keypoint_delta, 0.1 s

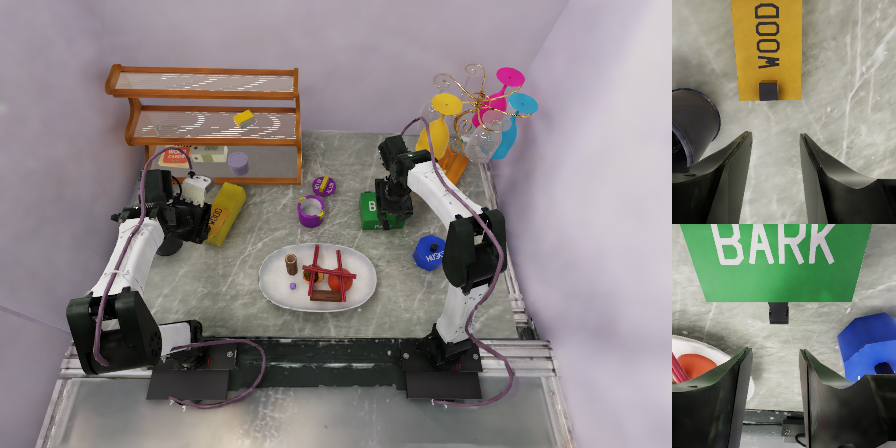R 190 872 503, -3 98 18, 100 2 6, 36. L -312 858 445, 19 84 51, 94 -1 -34, 37. Camera 976, 4 87 48, 100 -5 0

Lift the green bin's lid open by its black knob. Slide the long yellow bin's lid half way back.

R500501499508501496499499497 L498492505493497510501495505
